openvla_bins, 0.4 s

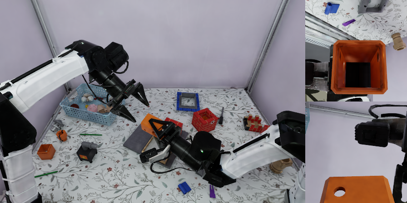R 3 82 605, -73 -53 44, -5 -60 -80, 48. L -44 30 582, 67 70 25, 54 -69 48, 73. Camera 678, -1 -77 -64

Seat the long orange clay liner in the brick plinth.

128 128 128 128 128 128 95 128 128 128 128 128 128 201
